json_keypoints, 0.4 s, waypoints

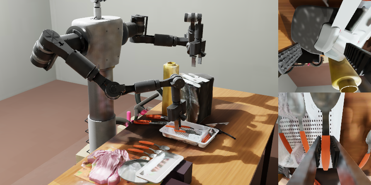R 537 28 78, 9 4 -100, -2 -100 -4, 15. L 459 398 352, -1 -2 -100, -1 -100 2, 80. Camera 1299 -1473 894, -53 78 -34, 83 56 0
{"right": {"points": [525.9, 23.2, 197.6, 537.1, 45.5, 78.9, 536.3, 10.5, 77.4]}, "left": {"points": [459.2, 400.1, 472.5, 458.3, 348.0, 353.3, 458.9, 448.0, 351.6]}}

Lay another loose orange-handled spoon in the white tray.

{"right": {"points": [524.1, 25.0, 186.1, 535.2, 40.1, 67.2, 534.8, 20.1, 66.3]}, "left": {"points": [458.2, 400.5, 470.5, 457.3, 348.4, 351.4, 457.9, 448.4, 349.6]}}
